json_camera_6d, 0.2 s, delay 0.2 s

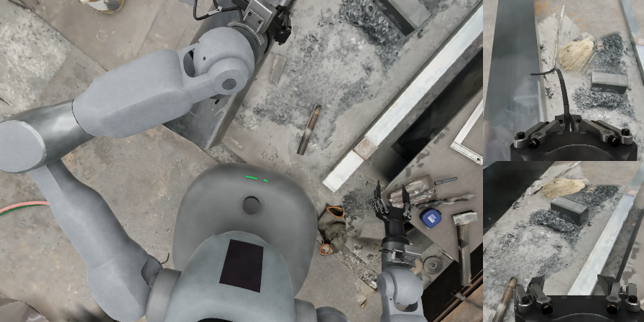R 459 74 935, 18 -84 51, 98 18 -5, 73. L 99 -335 674, 43 -61 67, 81 59 2, 7. Camera 1101, -8 14 -99
{"right": {"position": [0.459, 0.074, 0.935], "rotation": [0.054, -0.511, -0.858, 0.982, 0.181, -0.046], "gripper": 0.073}, "left": {"position": [0.099, -0.335, 0.674], "rotation": [0.404, -0.532, -0.744, 0.809, 0.588, 0.019], "gripper": 0.007}}

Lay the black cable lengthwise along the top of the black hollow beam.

{"right": {"position": [0.459, 0.074, 0.935], "rotation": [0.055, -0.511, -0.858, 0.982, 0.182, -0.045], "gripper": 0.073}, "left": {"position": [0.090, -0.349, 0.664], "rotation": [0.388, -0.526, -0.757, 0.819, 0.573, 0.021], "gripper": 0.000}}
